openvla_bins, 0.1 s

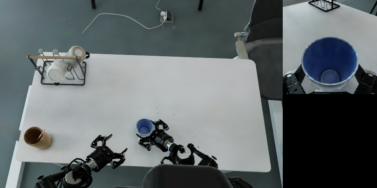R 9 161 1169, -64 -35 68, 67 -69 28, 87. L -96 210 1078, 59 -40 70, -73 -63 25, 88. Camera 1209, 0 -38 -93

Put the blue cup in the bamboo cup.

129 128 127 128 128 128 255 128 128 128 128 128 128 255
